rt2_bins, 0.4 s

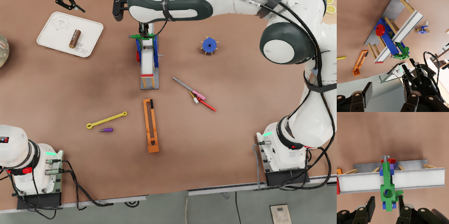R 444 16 249, 1 -2 -100, 99 -12 2, 43. L 525 229 334, -46 -71 -54, 54 -70 46, 56. Camera -210 -24 1088, 33 -2 -94, -9 -100 -1

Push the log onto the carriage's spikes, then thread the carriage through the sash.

0 94 129 136 116 116 95 54 146 148 95 147 111 104 95
